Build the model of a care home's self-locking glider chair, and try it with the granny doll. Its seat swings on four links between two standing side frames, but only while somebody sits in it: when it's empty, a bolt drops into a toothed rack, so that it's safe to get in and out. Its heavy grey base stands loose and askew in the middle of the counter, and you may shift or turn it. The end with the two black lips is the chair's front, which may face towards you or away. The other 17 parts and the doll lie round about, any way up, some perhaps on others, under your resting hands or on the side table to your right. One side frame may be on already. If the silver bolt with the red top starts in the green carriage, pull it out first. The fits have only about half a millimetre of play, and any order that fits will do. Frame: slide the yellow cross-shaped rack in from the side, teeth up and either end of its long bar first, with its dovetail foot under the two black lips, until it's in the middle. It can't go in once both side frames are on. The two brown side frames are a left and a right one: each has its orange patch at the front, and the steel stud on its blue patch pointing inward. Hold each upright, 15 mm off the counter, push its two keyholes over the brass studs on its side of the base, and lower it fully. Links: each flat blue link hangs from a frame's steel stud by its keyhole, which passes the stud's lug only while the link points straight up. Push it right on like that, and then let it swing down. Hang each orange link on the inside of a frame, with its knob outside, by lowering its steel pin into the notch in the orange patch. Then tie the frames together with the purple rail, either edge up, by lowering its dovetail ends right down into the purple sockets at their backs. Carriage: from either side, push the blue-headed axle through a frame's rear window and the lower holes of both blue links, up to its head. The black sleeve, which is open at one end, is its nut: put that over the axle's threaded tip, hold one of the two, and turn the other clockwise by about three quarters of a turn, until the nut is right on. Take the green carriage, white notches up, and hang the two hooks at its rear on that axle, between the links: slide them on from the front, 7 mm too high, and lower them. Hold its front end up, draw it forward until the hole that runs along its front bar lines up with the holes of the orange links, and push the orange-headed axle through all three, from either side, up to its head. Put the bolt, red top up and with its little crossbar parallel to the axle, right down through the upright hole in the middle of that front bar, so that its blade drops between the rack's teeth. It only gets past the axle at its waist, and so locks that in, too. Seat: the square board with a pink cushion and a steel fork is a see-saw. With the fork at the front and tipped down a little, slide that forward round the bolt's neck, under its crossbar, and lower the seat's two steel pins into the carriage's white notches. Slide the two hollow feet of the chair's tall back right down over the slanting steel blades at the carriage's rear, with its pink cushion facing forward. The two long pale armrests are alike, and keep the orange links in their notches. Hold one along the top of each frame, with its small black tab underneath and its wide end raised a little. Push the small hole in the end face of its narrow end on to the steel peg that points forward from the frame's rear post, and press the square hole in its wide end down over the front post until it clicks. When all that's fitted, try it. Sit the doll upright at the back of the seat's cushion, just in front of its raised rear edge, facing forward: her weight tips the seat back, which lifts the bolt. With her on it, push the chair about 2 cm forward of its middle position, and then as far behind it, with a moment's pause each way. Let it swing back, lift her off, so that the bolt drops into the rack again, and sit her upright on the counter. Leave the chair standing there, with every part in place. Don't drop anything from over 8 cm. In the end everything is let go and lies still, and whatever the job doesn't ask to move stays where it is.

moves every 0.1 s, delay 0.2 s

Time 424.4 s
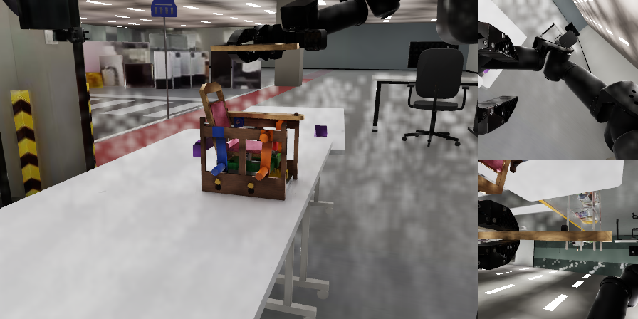C516 R500500475440510420494401491011e607464562 L561460507568532566545553428052e522471384

L494522485495507516500
L490522484494507516500
L489522483494507517500
L485521483494507517500
